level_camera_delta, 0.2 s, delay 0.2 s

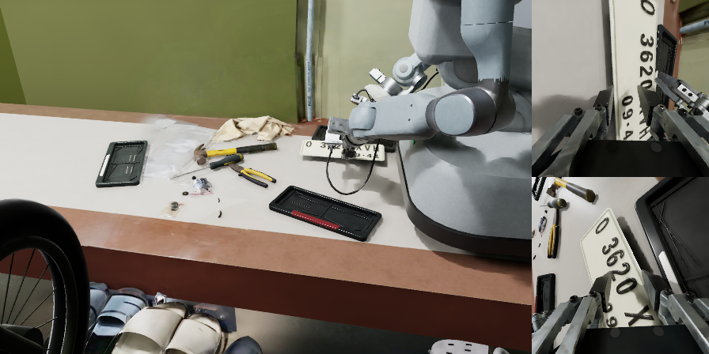R 261 706 1458, -65 74 -14, 47 54 70, 41. L 247 711 1368, -6 69 72, 16 -71 69, 31. Camera 754, 0 51 86, 100 0 0

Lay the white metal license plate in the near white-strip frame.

R530501548499512501499 L529498559502508499498
